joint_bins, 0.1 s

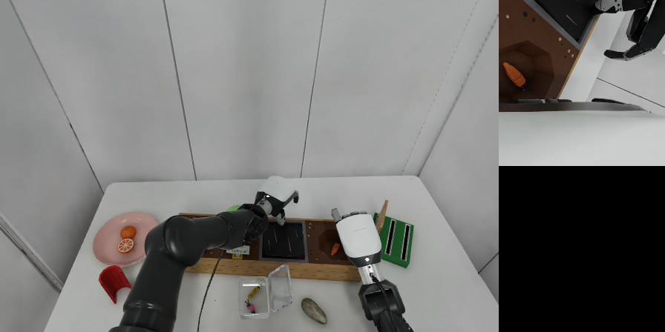R joints -10 -24 15 -11 -90 10 -5, 516 -211 164, 75 23 -62, 51 40 76, 19, tips -58 133 172, -53 175 165, -41 122 106, -58 127 97, -85 124 93. L joints -84 6 -123 41 -39 10 23, 603 -93 97, 15 -25 -96, 79 -55 27, 74, tips -4 106 189, -5 200 181, 5 124 115, 24 129 113, 45 130 116. Camera 13 36 834, 74 -1 -68, -2 -100 -1

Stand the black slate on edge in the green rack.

132 137 123 126 127 125 127 67 128 128 128 128 128 128 128 128 128 128 128 128 128 128 128 127 127 123 129 123 126 129 216 128 128 128 128 128 128 128 128 128 128 128 128 128 128 128
